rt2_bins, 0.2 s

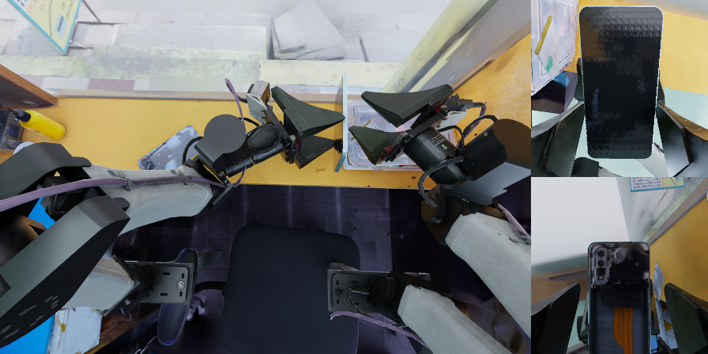R 322 -179 162, 80 57 -19, -20 -6 -98, 87. L 288 -117 167, 50 -87 -4, 18 6 98, 75. Camera 108 -19 578, 22 3 -97, 4 -100 -2

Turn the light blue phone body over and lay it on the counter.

0 127 133 129 128 126 130 0 128 128 129 127 127 128 156
